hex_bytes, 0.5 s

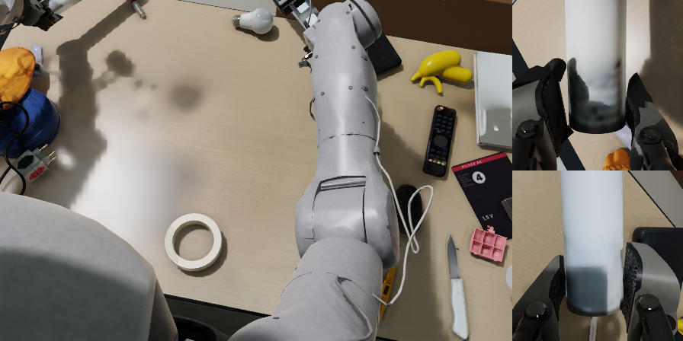R 160 748 620, 4 78 62, 79 -41 46, 38. L -409 751 683, 11 78 62, 66 41 -63, 38. Camera 846, 2 92 40, 100 -3 0

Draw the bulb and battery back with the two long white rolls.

8028047FE800800800FFF86280E8968047EB810FFF
